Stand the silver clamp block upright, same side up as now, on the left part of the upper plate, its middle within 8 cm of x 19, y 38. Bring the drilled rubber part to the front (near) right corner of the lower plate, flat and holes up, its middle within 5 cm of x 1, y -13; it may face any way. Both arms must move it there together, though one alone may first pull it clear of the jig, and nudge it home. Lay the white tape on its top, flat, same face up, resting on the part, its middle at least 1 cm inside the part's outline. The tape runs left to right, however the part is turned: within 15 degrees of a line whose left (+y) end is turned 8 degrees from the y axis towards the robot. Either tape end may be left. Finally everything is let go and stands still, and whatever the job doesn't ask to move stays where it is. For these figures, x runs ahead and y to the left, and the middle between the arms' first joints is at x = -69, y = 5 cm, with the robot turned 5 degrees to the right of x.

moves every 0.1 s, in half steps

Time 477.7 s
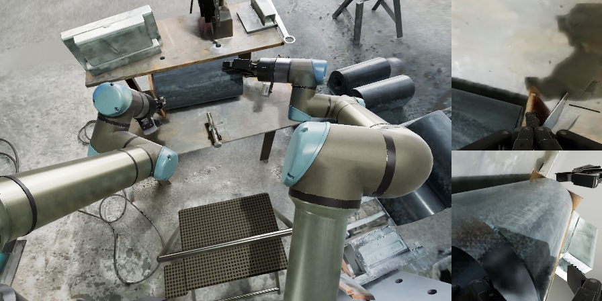C563 R491650405405516528471418450080 L429667375499584554408520467000

R498516501
R498510501
R500506500
hold
hold
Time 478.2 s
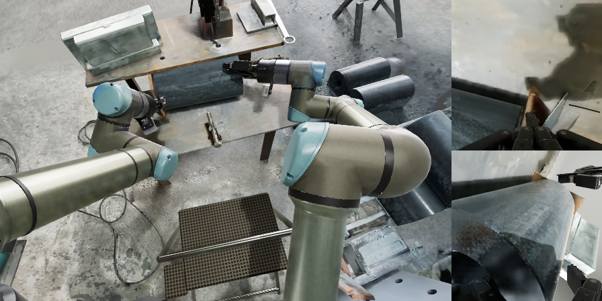C563 R490652405405516528471418451080 L429667375499584554408520467000

hold
hold
R502500499500502500495 L500500496
R506500499499504498495 L500500491
R508500498499504498491 L501500488
R509498500500504500500 L502500490
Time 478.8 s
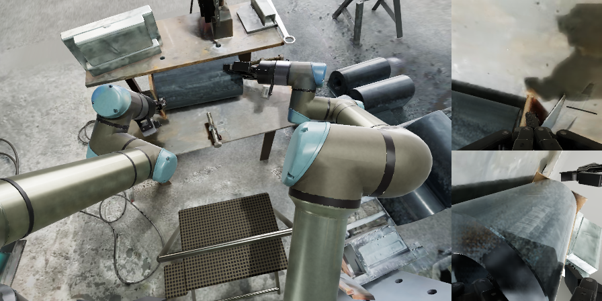C563 R491652405406517530470418452073 L429667373499584554408520467000

R507492501500502500494 L502500490
R507494501 L502500490
R507498501 L503498492
R506492499 L503498496
R504492500
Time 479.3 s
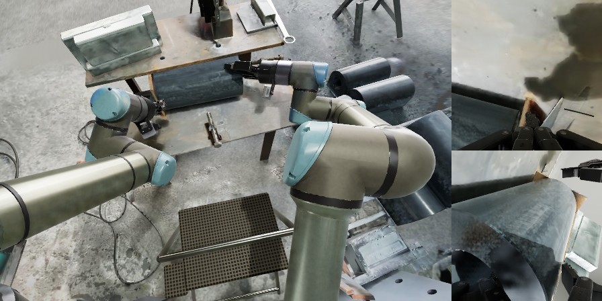C563 R492652405406517531469418452069 L429667372499584554408520467000

R504490500
R503492501
R503492501
R500494500
R500494500
R500494500
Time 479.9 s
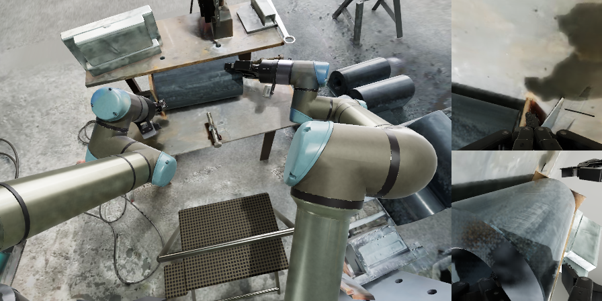C563 R493651405406517531469418452069 L429667372499584554408520467000

hold
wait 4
R503498501
R503496501
R503496501
hold
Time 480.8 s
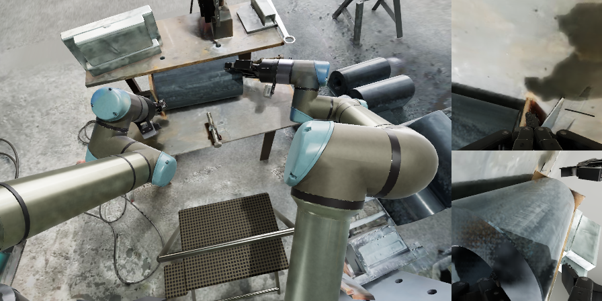C563 R493651405406517531469418452069 L429667372499584554408520467000

hold
R502496499
R502496499
R500496500
R500496500
R500496500
R500496500
R500496500
R500496500
R500496500
R500496500
R500496500
hold
hold
hold
hold
hold
hold
hold
hold
R500496500
R500496500
R500496500
R500496500
R500496500
R500496500
R498496501
R497496499
R497496499
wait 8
R498496501
hold
hold
hold
R499498503
R499496503
R499498503
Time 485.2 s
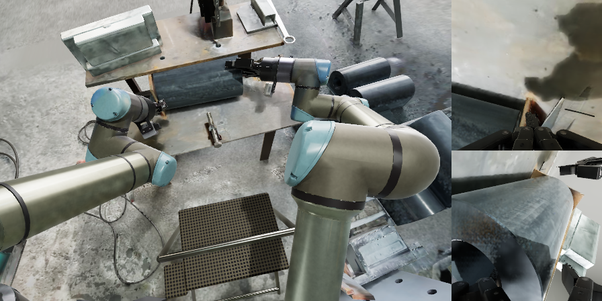C563 R493649405406517531469418452070 L429667372499584554408520467000

R500500500
hold
R500502500
R500504500
R499506498
R499508498
R499510498
R500510500
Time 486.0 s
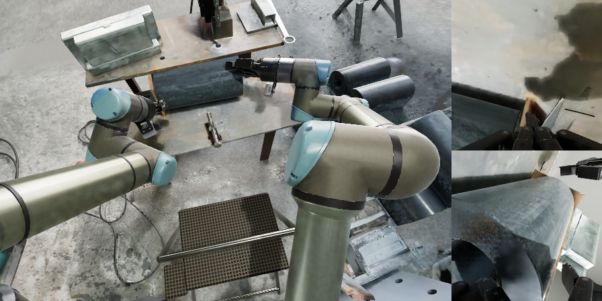C563 R493650405406517531469418452070 L429667372499584554408520467000

R497510490
R497510490
R497510490
R496510497497500499518
R496510497497500499518
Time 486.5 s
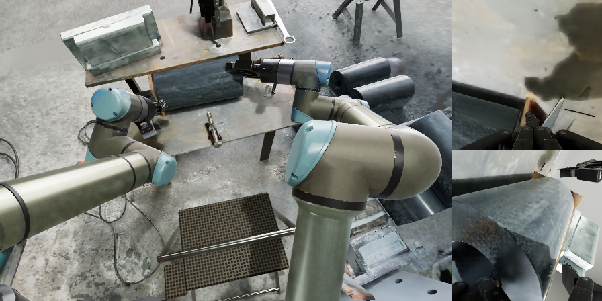C563 R493650404406517531469418452076 L429667372499584554408520467000

R497510499498500501517
R500514500
R500514500
R500510500
R500506500
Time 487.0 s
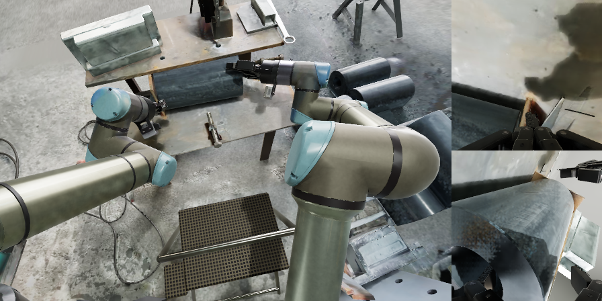C563 R493651404406517531470418452087 L429667372499584554408520467000

hold
hold
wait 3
R498500501500502500488
R499498503502502499488
R497496504502502499483
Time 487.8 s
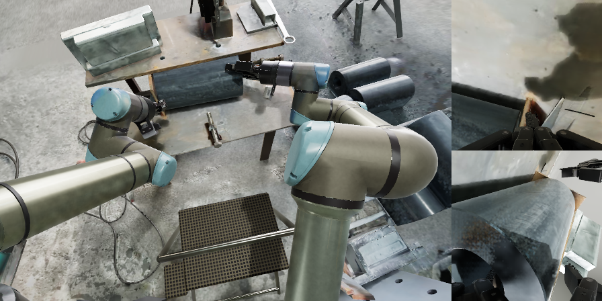C563 R493651404407517532469418452075 L429667372499584554408520467000

R499494503502500499494
R499494503500500500495
hold
R501496502
R500496500
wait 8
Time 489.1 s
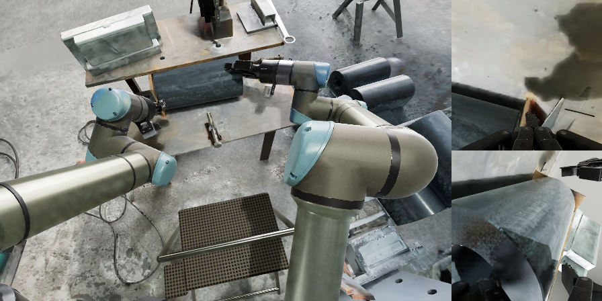C563 R493650404407517532469418452069 L429667372499584554408520467000

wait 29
R500498500
hold
hold
hold
hold
hold
hold
hold
hold
hold
hold
hold
hold
hold
hold
hold
hold
hold
hold
hold
hold
hold
hold
R500498500
hold
hold
R500496500
hold
hold
hold
hold
hold
hold
hold
hold
hold
hold
hold
hold
hold
hold
hold
hold
hold
hold
hold
hold
hold
hold
hold
hold
hold
hold
hold
hold
R498498501
hold
R499498503
hold
hold
R499502503
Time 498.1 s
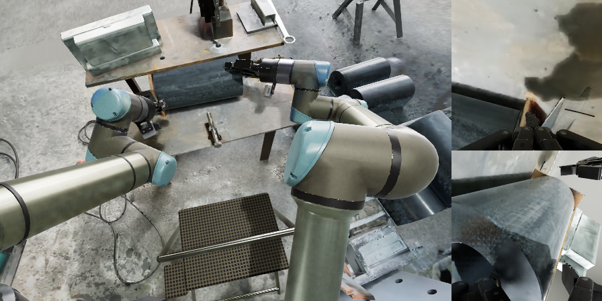C563 R493650405407517532469418452070 L429667372499584554408520467000

hold
hold
R500500500
R500500500
R500502500
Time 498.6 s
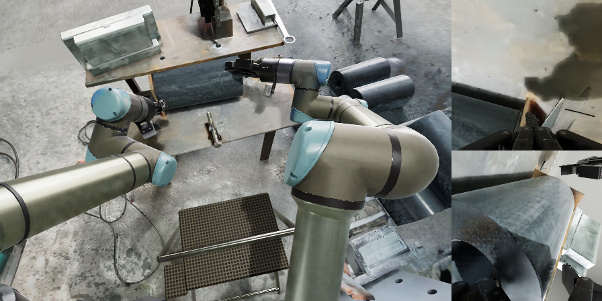C563 R493650405407517532469418452070 L429667372499584554408520467000

R499502489
R499502489
R498502492
hold
R497502499500500500517
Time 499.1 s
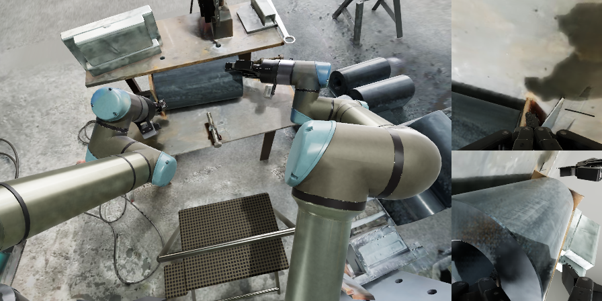C563 R493650404407517532469418452070 L429667372499584554408520467000

R497504499500500500517
R498504501500500500516
R501510502
R500512500
R502510499
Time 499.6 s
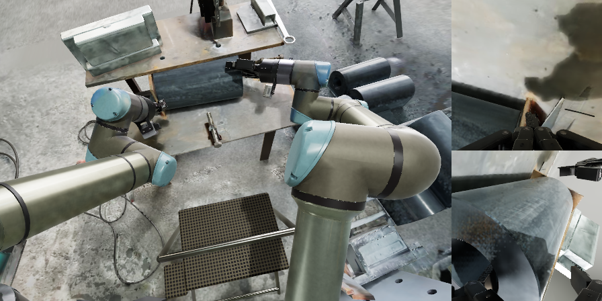C563 R493649404407517532469418452087 L429667372499584554408520467000

R500508500
R500504500
hold
hold
hold
L501500502498504501500
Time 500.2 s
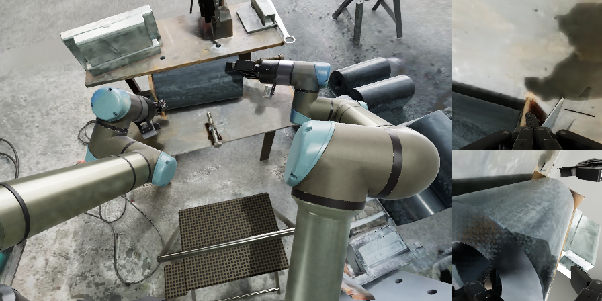C563 R493650404407517532469418452087 L429667372499584554408520467000

R502500499 L503500505498508501500
R501500497500500500492 L504500507500512500500
R501500497500500500492 L502502508500512500500
R504498498500500500488 L501502506500512500500
R504498498500500500495 L501502506498512501500
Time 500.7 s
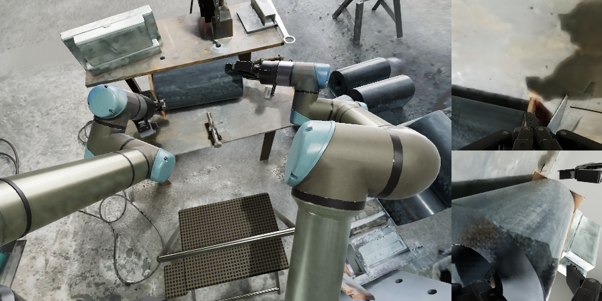C563 R493651403407517532469418452076 L430667373503585553405519475000

R502498499500500500491 L503500505500512500500
R500498500500500500495 L504500507500512500500
L501500506500506500500
R500498500 L498500505
L497500504
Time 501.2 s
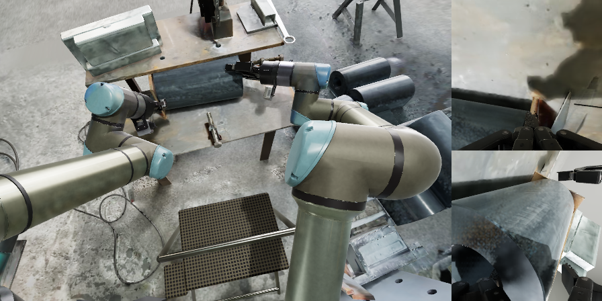C563 R493651403407517532469418453069 L431667374506585553404519481000

L497500504
L498500505
L498500505
L497502504
hold
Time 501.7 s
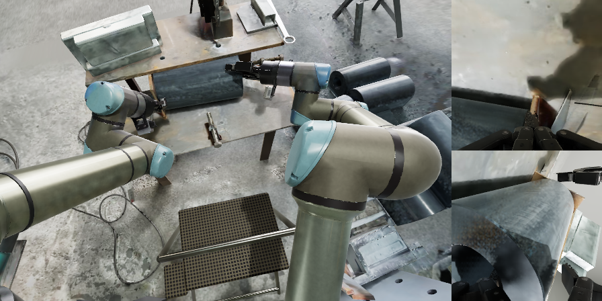C563 R493651403407517532469418452069 L431667375506585553404519481000

L498500501
L501500502
hold
hold
L503500501
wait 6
R500498500
hold
L503500501
R500500500
R500498500
hold
hold
R502498499
R502496499
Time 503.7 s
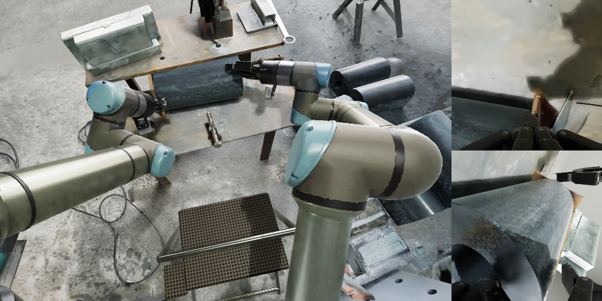C563 R493650403407517532469418453070 L431667375506585553404519481000

hold
R501496502
R501496502
R501496502
hold
hold
hold
hold
hold
hold
hold
hold
hold
hold
hold
L502498499
R500496500
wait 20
L504500498
R503496501 L504500500
R503496501 L504498500
R504498500 L506498499
L506498499500502500500
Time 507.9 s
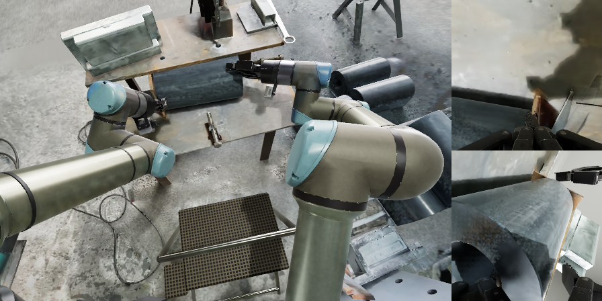C563 R494650403407517532469418453070 L431667375506585553404519480000

R503498501 L506498499
L508498498
R503500501 L508498498
L508498498
R503500501 L509498500
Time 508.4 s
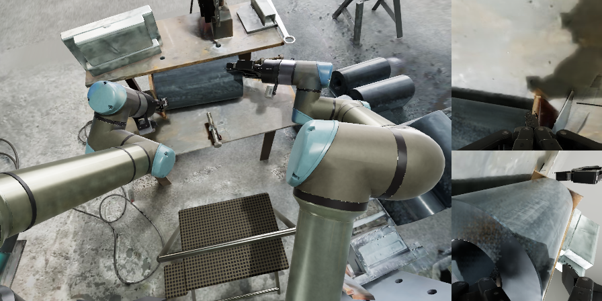C563 R494650403407517532469418452070 L431667375506585553404518481000

R503500501 L511498499
L511498499
L511498499
L507498501
L507498501
L507498501
L507498501
L507498501
L507498501
L507498501
L507498501
L507498501
L507498501
L507498501
L507498501
L507498501
L507498501
L507498501
L507498501
L507498501
L507498501
L507498501
L507498501
R500500500 L507498501
L507498501
R500498500 L507498501
L507498501
L507498501
L507498501
L507498501
L507498501
L507498501
L507498501
L507498501
L507498501
L507498501
L507498501
L507498501
L507498501
L507498501
L507498501
L507498501
L507498501
L507498501
L507498501
L507498501
L507498501
L507498501
R500498500 L507498501
R500496500 L507498501
L507498501
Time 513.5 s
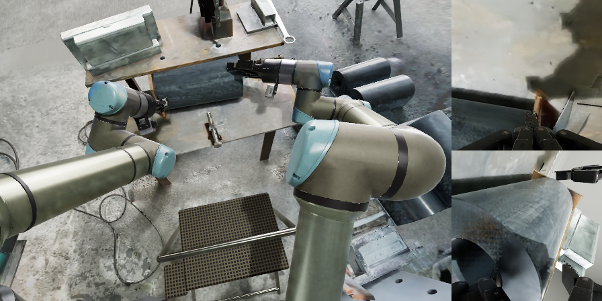C563 R495649404407517532469418453070 L432667375506585553404519481000

R500496500 L507498501
R500496500 L507498501
R500496500 L508498503
R500496500 L506498504
R500496500
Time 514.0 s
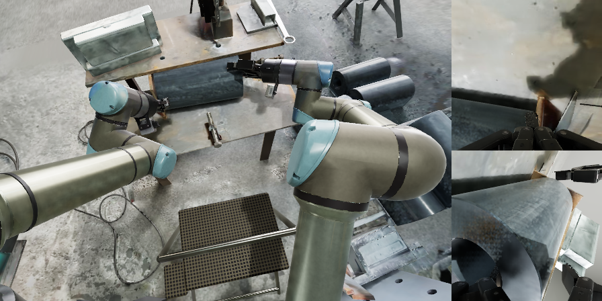C563 R495649404407517532469418453070 L433667375506585553404519481000

R500496500
R500496500
R500496500
R500496500
R500496500
R500496500
R500496500
R500496500
R500496500
R500496500
R500496500
R500496500
R500496500
R500496500
R500496500
R500496500
R500496500
R500496500 L499496489
R500496500 L499494480
R500496500 L498482483
R500496500 L498472492
R500496500 L499464498
R500496500 L499464498
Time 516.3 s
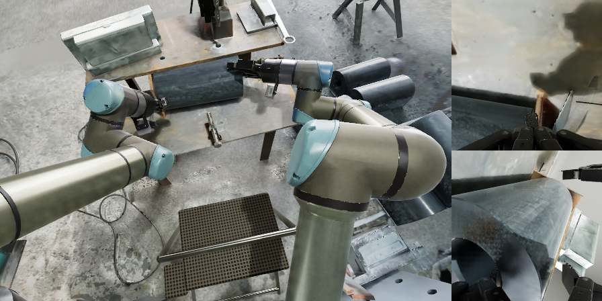C563 R495649404407517532469417453070 L433663373506585553404519481000

R500496500 L500464500
R500496500 L499464498
R500496500 L502464499
R500496500 L501464497
R500496500 L500470500
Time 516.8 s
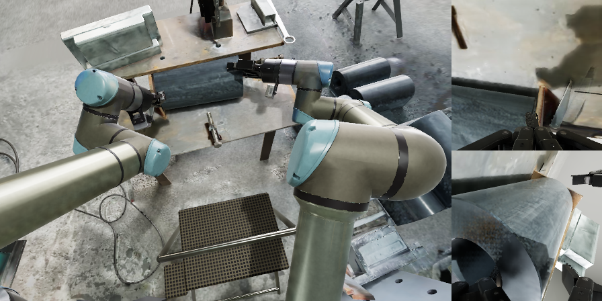C563 R495649404407517532469417453070 L433655372506585553404519481000

R500496500 L499468498
R500496500 L500468500
R500496500 L499464498
R500496500 L500470500
R500496500 L500482500
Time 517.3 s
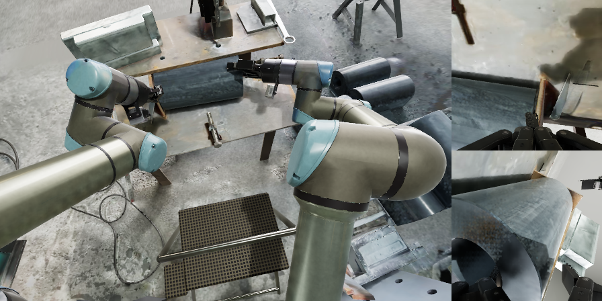C563 R495649404407517532469417453070 L433649372506585553404519481000

R500496500 L500492500
R500496500
R500496500
R500496500
R500496500
R500496500
R500496500
R500496500
R500496500
R500496500
R500496500
R500496500
R500496500
R500494500
R500494500
R500494500
R500494500
R500494500
R500494500
R502494499
R502494499
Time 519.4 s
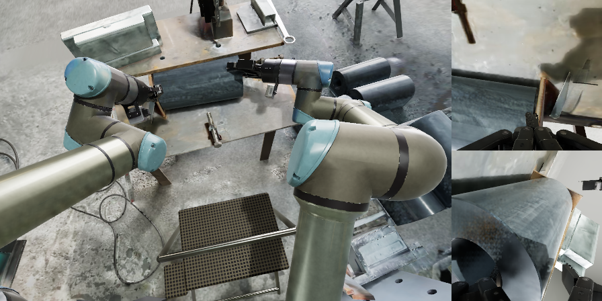C563 R495649403407517532469417453070 L433648372506585553404519481000

R502494499
R500494500
R500494500
R500494500
R502494499
R502494499
R502494499
R500494500
R500494500
R500494500
R500494500
R502494499
R502494499
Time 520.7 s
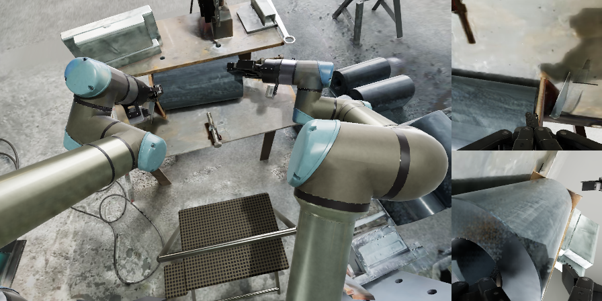C563 R495649403407517532469417453070 L433648372506585553404519481000

R501494497
R500494500
R500494500
R500494500
R500494500
R500494500
R500494500
R500494500
R501494497
R501494497
R499494498
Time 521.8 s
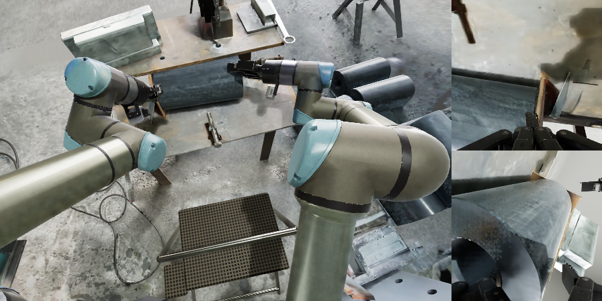C563 R495649402407517532469417453070 L433648372506585553404519481000

R500494500
R500494500
R500494500
R500494500
R500494500
R500494500
R499494498
R499494498
R499494498
R500494500
R500494500
R499494498
R499494498
R499494498
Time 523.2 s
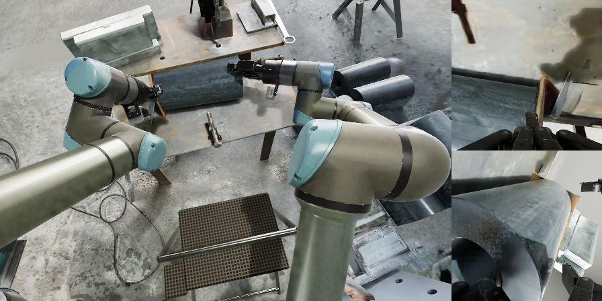C563 R495649402407517532469417453070 L433648372506585553404519481000

R500494500
R499494498
R499494498
R499494498
R500494500
R499496498
R499496498
R499496498
R499494498
R499494498
R499494498
R499494498
R499496498
R499496498
R500496500
R500496500
R500496500
R499496498
R499496498
R499496498
R498496501
R498496501
R498496501
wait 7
R500496500
R500496500
R500496500
R500496500
R502494499
R502494499
R502494499
R502494499
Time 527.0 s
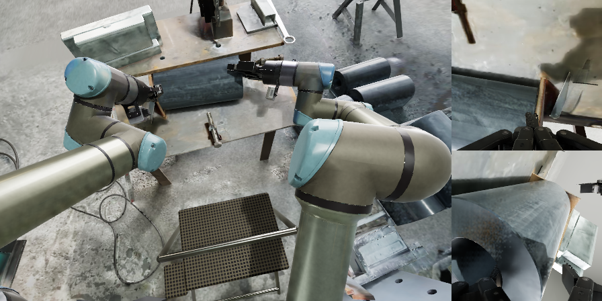C563 R495649401407517532469417453070 L433648372506585553404519481000

R502494499
R502494499
R502496499
R502496499
R502496499
R502494499
R502494499
R502494499
R502494499
R502494499
R502494499
R502494499
R502494499
R502494499
R502494499
R502494499
R502494499
R502494499
R502494499
R501494497
R501494497
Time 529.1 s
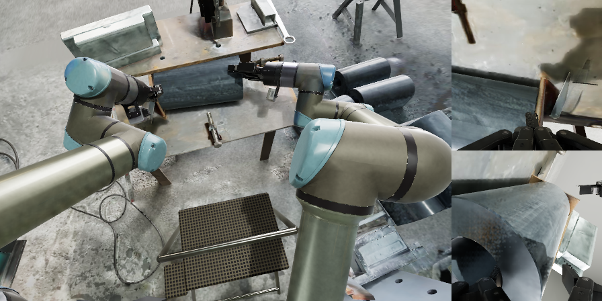C563 R496649400407517532469417453070 L433648372506585553404519481000

R502494499
R502494499
R502494499
R502494499
R502494499
R502494499
R502494499
R502494499
R502494499
R502494499
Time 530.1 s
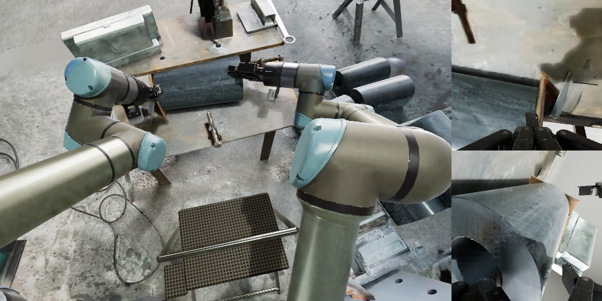C563 R496649400407517532469417453070 L433648372506585553404519481000

R502494499
R501494497
R501494497
R500494500
R500494500
R500494500
R500494500
R501494497
R501494497
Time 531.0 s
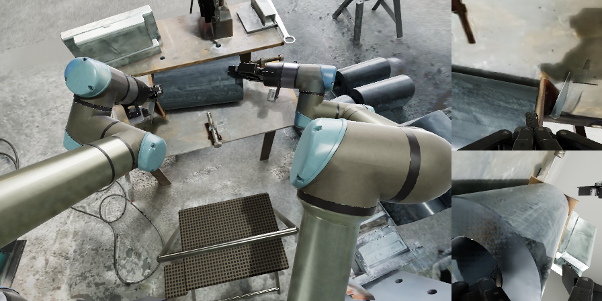C563 R496649399407517532469417453070 L433648372506585553404519481000

R501494497
R500494500
R500494500
R500494500
R501494497
R501494497
R501494497
R500494500
